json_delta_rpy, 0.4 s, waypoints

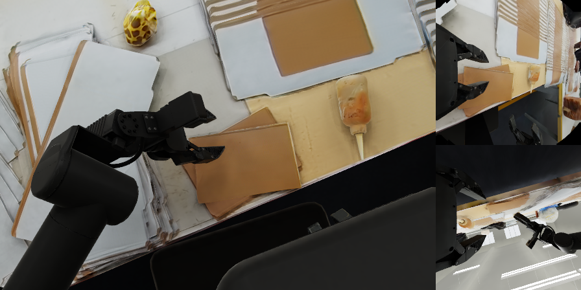R 123 -131 72, 96 26 -10, 17 -25 95, 99. L 320 21 59, -1 -65 -76, -100 -2 3, 58. Camera 158 56 857, 17 -5 -98, -26 -97 0

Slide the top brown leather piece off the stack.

{"right": {"position": {"x": -12.5, "y": 33.5, "z": -32.8}, "rotation": {"roll": -8.2, "pitch": -5.7, "yaw": 3.7}, "grip": 0.61}, "left": {"position": {"x": 1.4, "y": -7.4, "z": -12.3}, "rotation": {"roll": 1.0, "pitch": 0.6, "yaw": -3.1}, "grip": 0.47}}
